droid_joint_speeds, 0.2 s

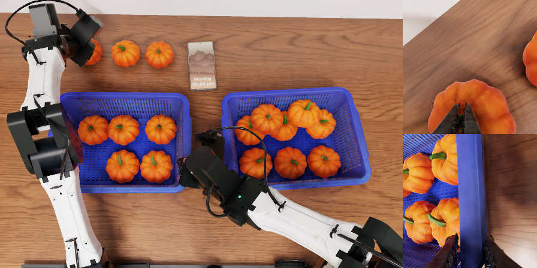R joints 52 91 46 -1 4 59, 267 65 95, 50 50 -71, 1 -82 -58, 17. L joints 13 148 129 -33 19 48, 628 354 63, 63 -16 -76, -55 -78 -29, 6. Camera 46 35 896, 35 -1 -94, 1 -100 1

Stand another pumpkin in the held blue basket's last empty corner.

[0.01, 0.00, 0.00, 0.00, 0.01, 0.01, 1.00, 0.00, -0.05, 0.00, -0.03, -0.01, 0.01, 1.00]
